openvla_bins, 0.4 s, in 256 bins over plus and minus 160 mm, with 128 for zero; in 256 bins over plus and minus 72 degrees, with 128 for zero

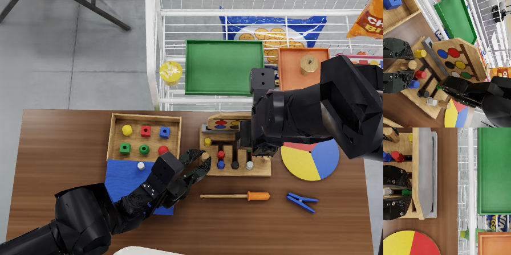R 139 43 1061, 0 20 98, 100 1 -1, 13. L 31 69 1049, 60 -38 70, 69 69 -22, 16. Camera 1070, 0 -31 -95

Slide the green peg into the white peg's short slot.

127 134 126 128 128 128 6 128 128 128 128 128 128 0
